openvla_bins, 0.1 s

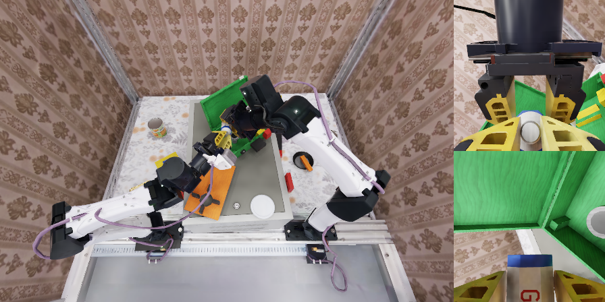R 6 -88 619, -58 -2 82, 62 64 45, 34. L -6 -45 574, 61 -76 23, 62 64 45, 13. Camera 845, -3 -50 -87

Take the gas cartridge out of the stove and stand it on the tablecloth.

128 128 128 128 128 128 155 128 128 128 128 128 128 0
